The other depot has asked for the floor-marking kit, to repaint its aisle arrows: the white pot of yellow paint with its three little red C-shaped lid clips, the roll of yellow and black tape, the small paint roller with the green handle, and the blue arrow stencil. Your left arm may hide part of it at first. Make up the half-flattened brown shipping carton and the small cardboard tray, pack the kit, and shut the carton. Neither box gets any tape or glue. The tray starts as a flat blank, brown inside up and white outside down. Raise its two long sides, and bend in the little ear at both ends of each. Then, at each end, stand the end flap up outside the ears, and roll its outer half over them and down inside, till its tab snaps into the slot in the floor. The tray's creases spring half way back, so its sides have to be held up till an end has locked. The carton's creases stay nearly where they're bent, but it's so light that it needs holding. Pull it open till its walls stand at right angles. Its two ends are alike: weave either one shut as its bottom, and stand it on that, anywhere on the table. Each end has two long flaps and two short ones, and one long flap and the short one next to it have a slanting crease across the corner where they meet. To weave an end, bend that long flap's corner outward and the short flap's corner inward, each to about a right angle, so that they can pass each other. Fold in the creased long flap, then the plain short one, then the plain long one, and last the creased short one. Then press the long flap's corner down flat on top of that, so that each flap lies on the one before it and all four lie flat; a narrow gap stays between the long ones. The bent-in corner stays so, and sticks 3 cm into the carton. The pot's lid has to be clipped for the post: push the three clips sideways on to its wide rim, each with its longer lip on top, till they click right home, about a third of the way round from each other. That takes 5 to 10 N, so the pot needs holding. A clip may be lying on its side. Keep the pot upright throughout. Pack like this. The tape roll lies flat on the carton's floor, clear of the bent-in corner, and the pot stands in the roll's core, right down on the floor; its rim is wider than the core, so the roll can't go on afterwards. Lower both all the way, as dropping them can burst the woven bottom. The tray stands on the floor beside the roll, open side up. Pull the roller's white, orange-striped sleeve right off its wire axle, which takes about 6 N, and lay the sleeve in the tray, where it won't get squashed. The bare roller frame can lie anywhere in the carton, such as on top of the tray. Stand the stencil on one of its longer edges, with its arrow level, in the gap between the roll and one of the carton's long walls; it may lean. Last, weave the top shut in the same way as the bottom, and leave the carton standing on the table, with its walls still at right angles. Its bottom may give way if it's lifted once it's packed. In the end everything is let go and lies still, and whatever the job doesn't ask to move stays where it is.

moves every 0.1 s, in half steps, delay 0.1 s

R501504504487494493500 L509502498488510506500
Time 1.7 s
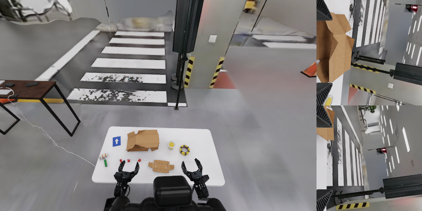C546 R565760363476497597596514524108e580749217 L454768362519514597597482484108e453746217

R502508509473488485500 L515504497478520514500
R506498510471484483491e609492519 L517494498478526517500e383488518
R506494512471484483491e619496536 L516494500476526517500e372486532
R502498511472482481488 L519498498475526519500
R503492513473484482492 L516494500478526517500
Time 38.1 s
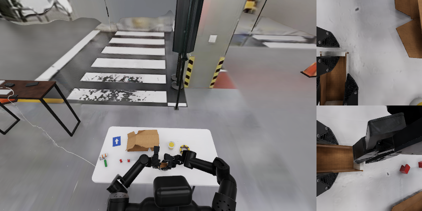C546 R516826368439579506509499600051e608727318 L502818369502597523600500493019e441754303

L501450504
L506464499
R512476491 L484484507501512496504
R528450486 L465496517501522496500e445456526
R523438489 L457502519500520498500e442452528
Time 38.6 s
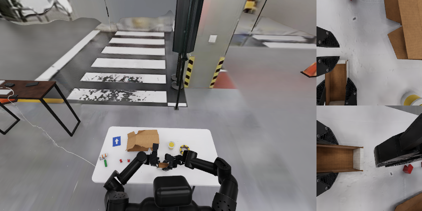C546 R521823366441580506510500600051e612725316 L496811371504597524599499486021e435749306

R527448488501508504490 L457502517502522500506
R544462486501516504490 L462506514502526498505
R550472487501516504490 L460506515500522498500
R544480486501516504490 L464504514500520498506
R550486487501520504490 L466502515500522498505
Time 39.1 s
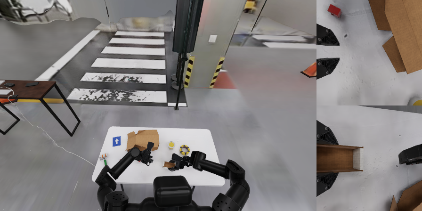C546 R535817364441580514522499597050e625719308 L485812376509597524595500467027e424740310

R558492487499522504490e544496444 L464502514500522500500
R537492490499516504490e530500458 L475502509500514500500
R535490490501516504490 L478502507500516498505
R543488489501520504490 L473506508500520498505e473464510
R562492490499524504490 L464502514500522498500e469456511
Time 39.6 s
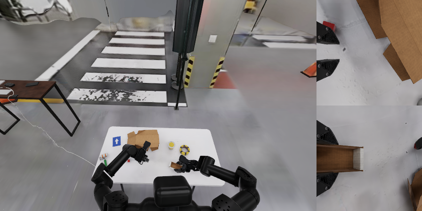C546 R551817361446580525540499591050e634717297 L475814380513596523588500453033e419734312

R534490494501516504490 L477502509500516500500
R536490494501516504490 L478502507500516500505
R543488491501518504490 L476506507498520498505
R561494492502522502490 L460504511500522500500
R534492494501516504490 L478502507500516498500
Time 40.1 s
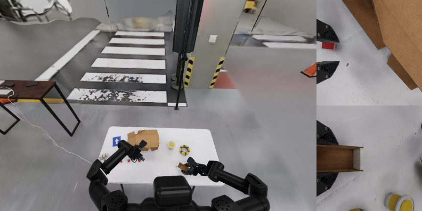C546 R567817359451580534556499583050e640712287 L465815384516596522580500440039e414727313

R536492494501516504490 L496502499500508498500
R546490494503520505490 L510500494
R563492492502524502490 L514500493e501490506
R536492494502516502490 L512500494e500490508
R534494494502516502490 L507500495
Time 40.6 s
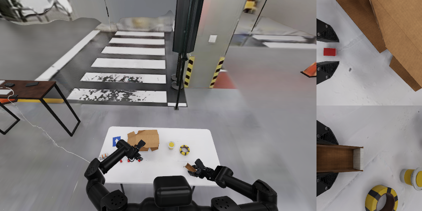C546 R582817357458580543570498571050e644707278 L464815384517596522578501437039e412724313

R545494494501520504490 L509500496
R564496490499524504490 L509502496
R542496495502516502490 L507500497
R527512498502512502490 L504500499
R518526500501510504490
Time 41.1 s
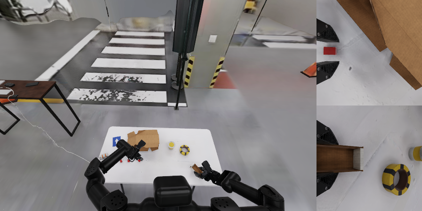C546 R594818355464579549580499560050e646705274 L465815383518596521578500437039e412723313

R513542499502506502490
R498548502
R487532503502500502514
R488510506500500502506e496518501
R488500508500500502516e497512497
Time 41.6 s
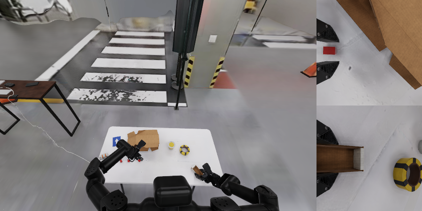C546 R597827355466580550582499557057e645708275 L465815384518596522578500437039e412723314

R484498509501500504511
R487468505503500505509 Le499490506
R491436502 Le499490506
R493430505 L494500501
R486426507 L494500499
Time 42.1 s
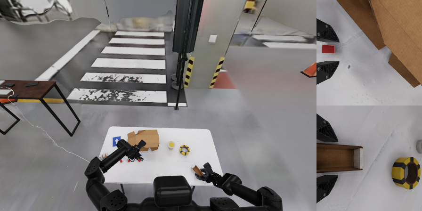C546 R598820354467580550583499556067e646705272 L465815384518596522578500437039e412722314

R487422503
R488426506
R461460526509506504505
R436488545515514506505
R422498546516514510500
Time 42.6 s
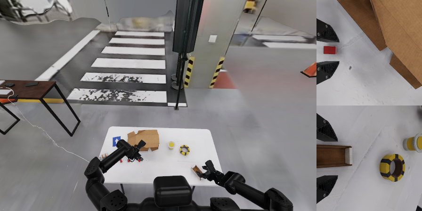C546 R595809358470577557586496551071e647700270 L465815383518596521578500437039e412722314

R427502541516516510507
R429502543517518508506
R431502540515516507500
R433502542517516508506
R432504546517518508505
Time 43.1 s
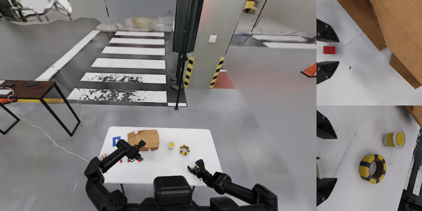C546 R581810369477566571593493536078e642713277 L465815383518596521578500437039e411722314

R433504540515516507500
R435502542517516508507e461572520
R436502547517518508506e453578518
R437502543516518510500
R438498545517518508506
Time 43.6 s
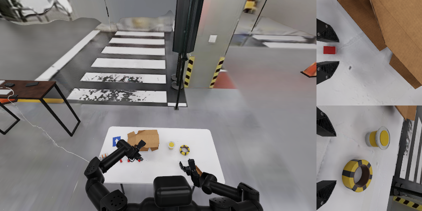C546 R566812379486555582598493521086e632730284 L465815383518596521578500437039e411722314

R438502547517520508505
R436498545517518508500
R441502544517518508507
R442500546517518508505
R445500543515518507500
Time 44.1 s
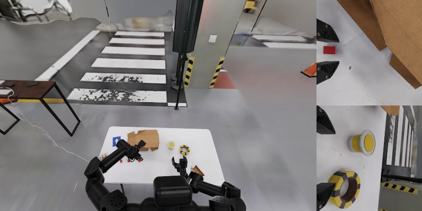C546 R552814389498542591600495504094e616745289 L465815383518596521578500437039e411722314

R467498529509512506500
R472498522507508506505
R476496525509510504505
R466496523509510506505e447526500
R475498519507508504500
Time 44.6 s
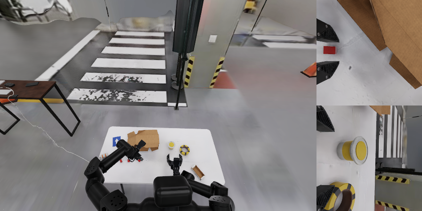C546 R545815395506535593600497495099e603752292 L465815383518596521578500437039e411722314

R482498514505506505500
R485494513505506505500
R485492513505506505500
R483494512503506503500
R485494513503504503500
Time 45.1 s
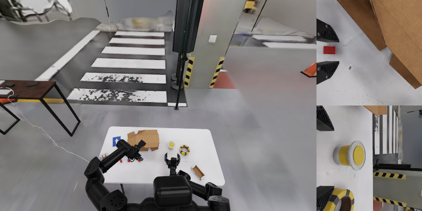C546 R542816398510533594600497490100e595756293 L465815383518596521578500437039e411722314

R485492513505504505500
R491490510505502505500
R492492506 Le501492506
R497492505 Le501492506
R497492503
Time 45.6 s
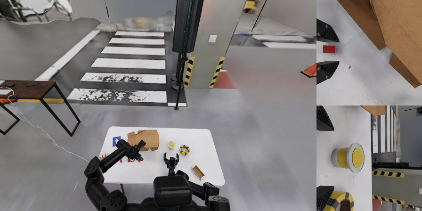C546 R540816399511531594599498489100e592756293 L465815383518596521578500437039e411721314

R495492503
R495492503
R495494503
R496496501
R496496501
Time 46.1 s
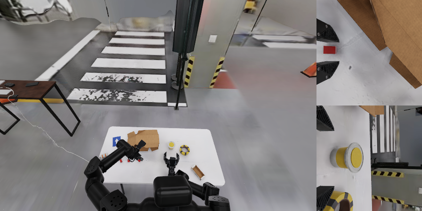C546 R540815399510531595599499489100e592756293 L465815383518596521578500437039e411721314

hold
hold
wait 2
R504512528498500500495 L499526504500502500496
R506524555498500500495 L499552506500506500500
R511516543 L501542496498506502500
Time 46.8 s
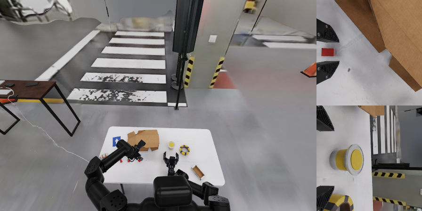C546 R539817404509532594600500490097e588756295 L464819385518596522577500436037e412722315

R512516536502502498492 L502530492498504502493
R509520539500502498494 L504524501500502500494
R509518541500502498495 L504526499498500500495
R508508527 L505518495
R510510519500502498494 L505506497500502500477
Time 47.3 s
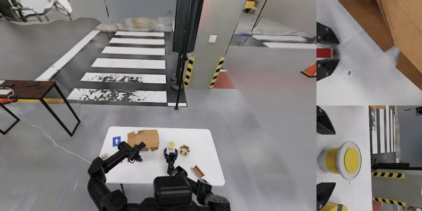C546 R540821412510531595599500489090e579756299 L464825385518596521576500435030e414724315

R507510522500500500494 L505502497500502500477
R507508522500500500495 L505502497500500498483
R510508519 L502502498500500500491
R505506515 L501502496498500500491
R505506515 L501502496498500500491
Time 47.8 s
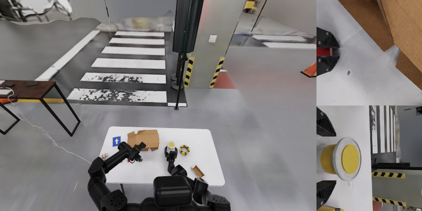C546 R541823417510531595599500489085e573755301 L464825385518596521576500435017e414724315

R507506516
R507506514
R506504510
R505502505500502498461
R504500501500500500461
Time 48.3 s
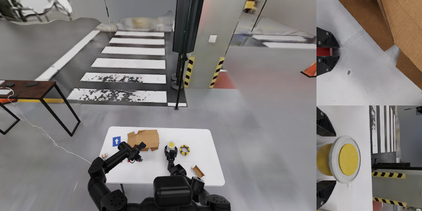C546 R542824419511531595599500489078e568754303 L464825385518596521576500435017e414724315

R502498500500500500468e508498502
R504500501500500498487
R502502500500500498488
R502502500498500500488
R502502498498500500488
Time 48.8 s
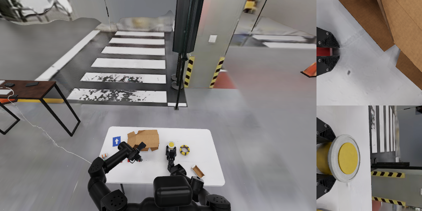C546 R542824420511531595599500489058e567753303 L464825385518596521576500435017e414724315

hold
hold
hold
hold
hold
